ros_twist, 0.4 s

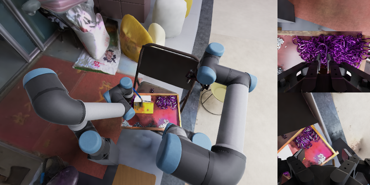R 328 -306 312, -2 2 -100, -66 -75 0, 85. L 328 117 55, 0 0 -100, 100 1 0, 14. Camera -176 13 1062, 52 3 -86, 2 -100 -2

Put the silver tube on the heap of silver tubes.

right_twist: {linear: {x: 0.000, y: 0.000, z: 0.000}, angular: {x: 0.00, y: 0.00, z: 0.00}}
right_gripper: {position: 0.085}
left_twist: {linear: {x: 0.001, y: 0.000, z: 0.000}, angular: {x: 0.00, y: 0.00, z: -0.01}}
left_gripper: {position: 0.026}
